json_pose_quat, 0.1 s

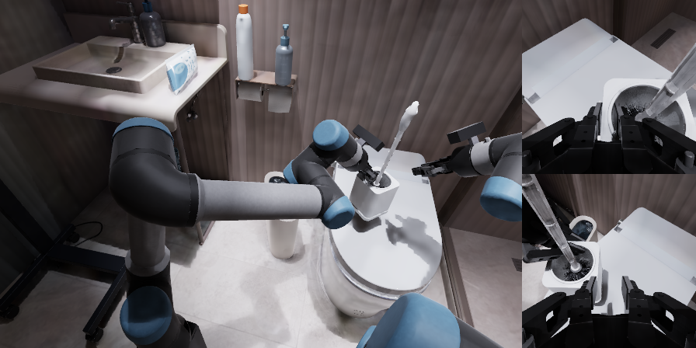R 495 -271 719, 50 46 -73, 68 -73 0, 30. L 534 -141 642, 49 -49 -72, -73 -69 -2, 14. Camera -196 -1 1234, 71 21 -67, 28 -96 0
{"right": {"position": [0.495, -0.271, 0.719], "rotation": [0.134, -0.866, -0.340, -0.342], "gripper": 0.030}, "left": {"position": [0.534, -0.141, 0.642], "rotation": [0.137, 0.851, -0.370, 0.347], "gripper": 0.014}}

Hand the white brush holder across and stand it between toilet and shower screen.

{"right": {"position": [0.511, -0.249, 0.698], "rotation": [0.140, -0.860, -0.354, -0.340]}, "left": {"position": [0.548, -0.153, 0.644], "rotation": [0.131, 0.854, -0.360, 0.353], "gripper": 0.000}}
